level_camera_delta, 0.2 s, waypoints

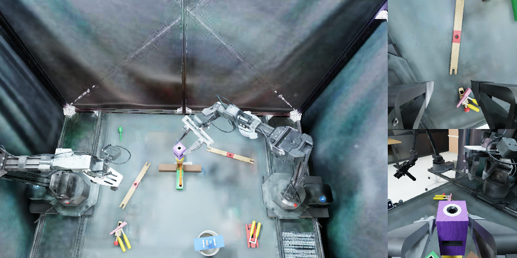R -19 966 380, -69 26 -68, -70 0 71, 36. L -288 1037 253, 14 99 -1, 92 -13 -36, 50. Camera 1228, 3 90 43, 100 -3 0

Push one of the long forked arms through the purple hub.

R500503500499501498464 L500501500500500500501
